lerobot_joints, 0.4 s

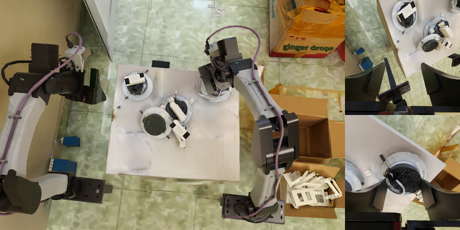R joints 19 121 91 -41 -6 -10, 417 -154 47, 28 21 -94, 51 -86 -5, 75. L joints 2 81 72 -56 25 6, 294 251 185, 39 -42 -82, -24 -91 35, 86. Camera 31 -28 1037, 25 3 -97, 11 -99 0
{"right_j1.pos": 18.8, "right_j2.pos": 120.7, "right_j3.pos": 91.3, "right_j4.pos": -41.2, "right_j5.pos": -6.4, "right_j6.pos": -10.0, "right_grip.pos": 87, "left_j1.pos": 2.1, "left_j2.pos": 81.0, "left_j3.pos": 71.6, "left_j4.pos": -56.5, "left_j5.pos": 25.5, "left_j6.pos": 5.9, "left_grip.pos": 99}

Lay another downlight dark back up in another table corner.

{"right_j1.pos": 19.6, "right_j2.pos": 121.1, "right_j3.pos": 91.5, "right_j4.pos": -40.6, "right_j5.pos": -4.1, "right_j6.pos": -9.8, "right_grip.pos": 39, "left_j1.pos": 2.1, "left_j2.pos": 81.0, "left_j3.pos": 71.6, "left_j4.pos": -56.5, "left_j5.pos": 25.5, "left_j6.pos": 5.9, "left_grip.pos": 100}
